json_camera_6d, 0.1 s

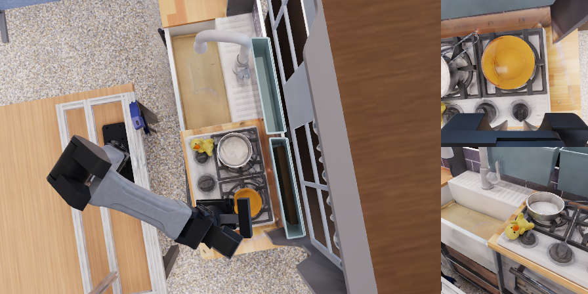R -35 174 908, 28 -2 96, 9 100 -1, 28. Camera 962, 0 -5 -100
{"arm": {"position": [-0.035, 0.174, 0.908], "rotation": [0.954, -0.087, -0.286, 0.089, 0.996, -0.006], "gripper": 0.028}}

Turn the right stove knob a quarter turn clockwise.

{"arm": {"position": [-0.033, 0.178, 0.900], "rotation": [0.942, -0.112, -0.315, 0.106, 0.994, -0.036], "gripper": 0.028}}
